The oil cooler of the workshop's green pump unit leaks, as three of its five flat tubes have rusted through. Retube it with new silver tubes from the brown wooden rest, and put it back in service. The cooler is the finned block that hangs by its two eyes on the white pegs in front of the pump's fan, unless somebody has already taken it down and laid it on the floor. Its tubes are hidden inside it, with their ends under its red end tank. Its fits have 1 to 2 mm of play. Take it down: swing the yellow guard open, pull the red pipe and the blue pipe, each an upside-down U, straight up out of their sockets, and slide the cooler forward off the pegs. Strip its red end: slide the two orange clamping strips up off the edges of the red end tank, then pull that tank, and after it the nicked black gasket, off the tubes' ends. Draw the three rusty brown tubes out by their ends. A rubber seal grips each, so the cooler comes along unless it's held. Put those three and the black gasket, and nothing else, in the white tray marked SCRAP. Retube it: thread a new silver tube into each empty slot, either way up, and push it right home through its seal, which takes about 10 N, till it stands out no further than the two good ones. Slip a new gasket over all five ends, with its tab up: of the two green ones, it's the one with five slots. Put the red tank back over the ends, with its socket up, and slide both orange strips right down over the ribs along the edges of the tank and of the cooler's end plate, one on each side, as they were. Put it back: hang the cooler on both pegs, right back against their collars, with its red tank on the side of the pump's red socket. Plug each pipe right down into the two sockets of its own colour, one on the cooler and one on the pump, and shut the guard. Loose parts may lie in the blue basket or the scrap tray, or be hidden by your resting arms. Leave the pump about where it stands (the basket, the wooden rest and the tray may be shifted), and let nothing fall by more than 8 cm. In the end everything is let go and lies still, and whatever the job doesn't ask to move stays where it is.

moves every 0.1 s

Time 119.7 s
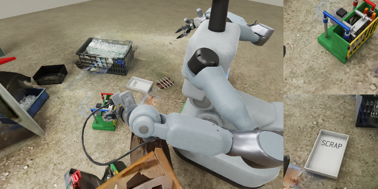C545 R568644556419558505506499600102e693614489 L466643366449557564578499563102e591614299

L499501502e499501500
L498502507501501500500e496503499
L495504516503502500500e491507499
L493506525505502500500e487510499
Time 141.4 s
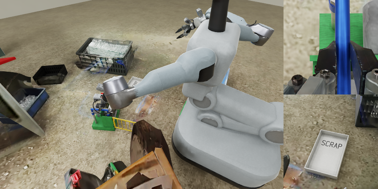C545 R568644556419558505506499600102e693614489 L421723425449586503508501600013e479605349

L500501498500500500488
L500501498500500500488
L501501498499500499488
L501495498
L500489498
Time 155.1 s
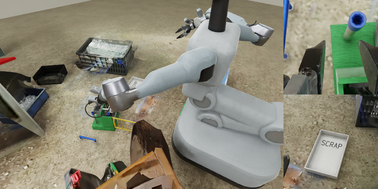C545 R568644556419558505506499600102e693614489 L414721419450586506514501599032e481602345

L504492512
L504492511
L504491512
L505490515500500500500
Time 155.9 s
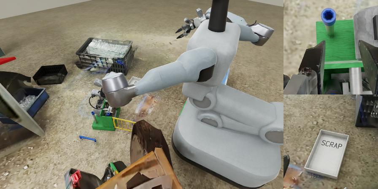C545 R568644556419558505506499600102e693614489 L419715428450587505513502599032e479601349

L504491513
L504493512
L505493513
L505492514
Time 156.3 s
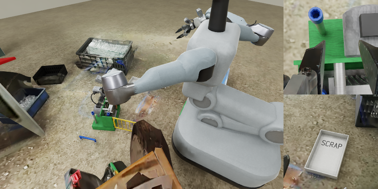C545 R568644556419558505506499600102e693614489 L421712432450587505513502599032e478601351

L505492514501499501500
L505492514
L507492514
L506492514
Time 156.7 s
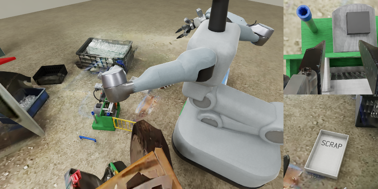C545 R568644556419558505506499600102e693614489 L423710437450586505511501599032e477601354

L504493512
L504495512
L505495513500499500500
L506495515
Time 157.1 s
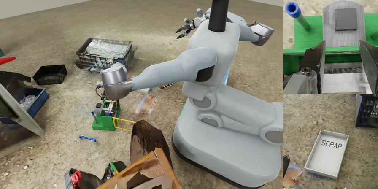C545 R568644556419558505506499600102e693614489 L426708442450586504511501599032e476601358

L505495515
L504496513
L504496513
L504496513500499500500
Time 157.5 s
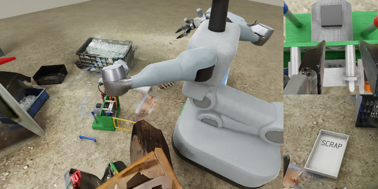C545 R568644556419558505506499600102e693614489 L428707448450586504511501599032e475601362

L503496511
L503498511
L503500511
L505502513500499500500
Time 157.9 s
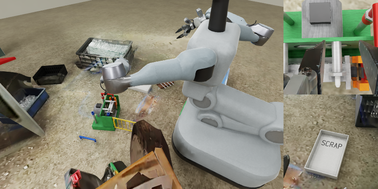C545 R568644556419558505506499600102e693614489 L430707453450586504510501599032e475602366

L505502513
L505502513
L504501512
L504502510500499501500
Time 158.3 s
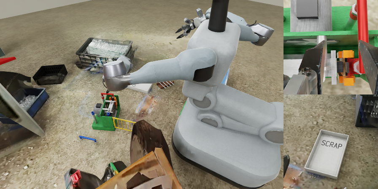C545 R568644556419558505506499600102e693614489 L433708458450586504509501600032e474603371

L503501509
L502501507
L499502505
L498505504
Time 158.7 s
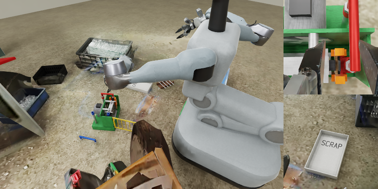C545 R568644556419558505506499600102e693614489 L434709460449586503509501600032e474604374

L498506505
L498505505
L498504504
L498504503
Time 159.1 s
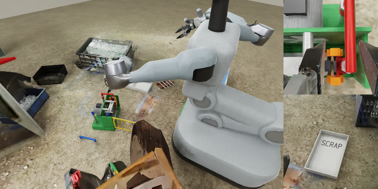C545 R568644556419558505506499600102e693614489 L434711462450586503509501600032e474606377

L498504503
L498503503500499500500
L498503503
L498503503
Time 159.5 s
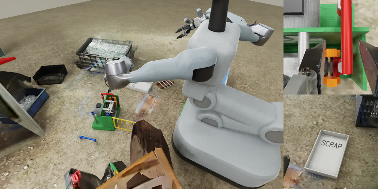C545 R568644556419558505506499600102e693614489 L434712463450586503508501600032e475606378

L498504503
L498503504
L498503503
L498503503
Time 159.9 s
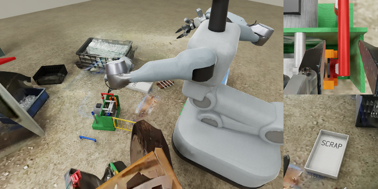C545 R568644556419558505506499600102e693614489 L433713464450586503508502600032e475607380

L499504503
L499503503
L499502502
L498500501
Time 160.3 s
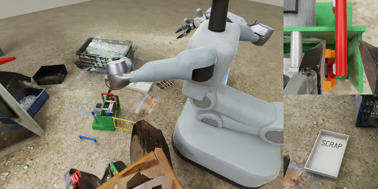C545 R568644556419558505506499600102e693614489 L433715465450586503508502600032e475608381

hold
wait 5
L497505501
L494510501
L493514499
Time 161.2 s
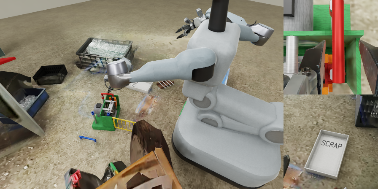C545 R568644556419558505506499600102e693614489 L432717466449586503508501600032e475609382

L493514499
L493514499
L493513499
L493512498
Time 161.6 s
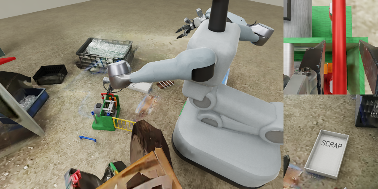C545 R568644556419558505506499600102e693614489 L429722466449586503508501600032e476612383

L496508498
L499504498499499500469
L500502499499500500469
L501501499500500500480
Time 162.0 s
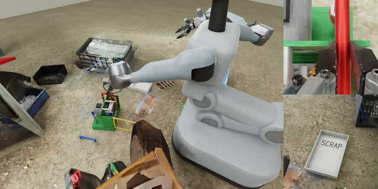C545 R568644556419558505506499600102e693614489 L428723466449586503508501600013e476613384

L500501498500500500488
L500501498500500500488
L501501498500500500488
L501495498
L501489498
